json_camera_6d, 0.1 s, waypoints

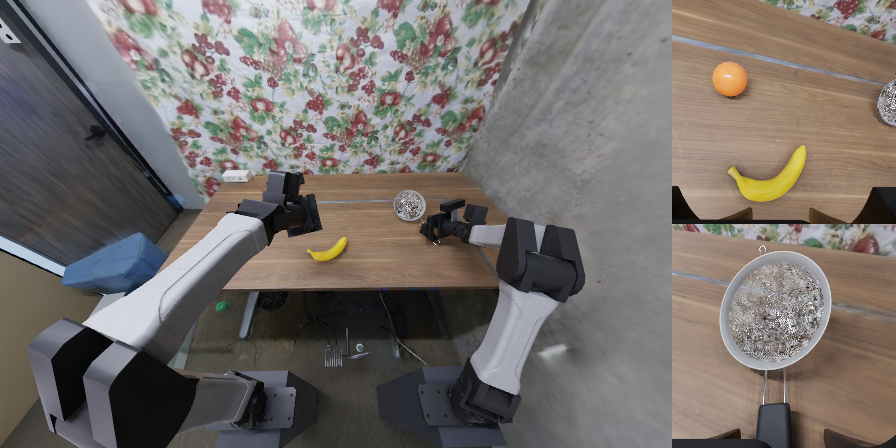R 402 23 814, -35 -26 90, 92 -28 27, 74. L -72 16 574, 21 -6 98, 95 -23 -22, 50. Camera 634, -2 -69 -73
{"right": {"position": [0.402, 0.023, 0.814], "rotation": [-0.176, -0.924, -0.339, 0.921, -0.276, 0.275], "gripper": 0.074}, "left": {"position": [-0.072, 0.016, 0.574], "rotation": [-0.238, -0.971, -0.011, 0.948, -0.229, -0.220], "gripper": 0.050}}

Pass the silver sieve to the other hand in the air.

{"right": {"position": [0.396, 0.021, 0.824], "rotation": [-0.185, -0.921, -0.343, 0.910, -0.293, 0.295], "gripper": 0.074}, "left": {"position": [-0.072, 0.016, 0.574], "rotation": [-0.233, -0.972, -0.011, 0.951, -0.225, -0.213], "gripper": 0.050}}
